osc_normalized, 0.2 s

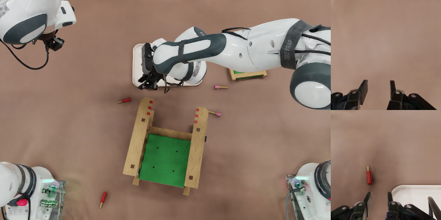R 396 122 69, -11 63 -77, 99 8 -8, 28. L 433 435 301, 15 44 -88, -28 -84 -47, 38. Camera -82 7 1034, 35 2 -94, -1 -100 -2

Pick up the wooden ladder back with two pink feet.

[0.075, -0.122, 0.025, -0.069, 0.045, -0.119, 0.34, 0.000, 0.000, 0.000, 0.000, 0.000, 0.000, 0.09]
